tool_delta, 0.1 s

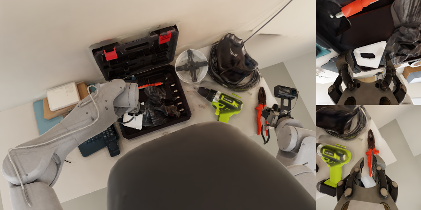R 435 910 209, 5 80 59, 98 6 -17, 24. L -99 958 209, 5 100 0, 100 -5 -4, 86. Camera 1007, 0 97 24, 100 0 0

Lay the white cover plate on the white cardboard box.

R500500500500500500502 L499500501500500500497
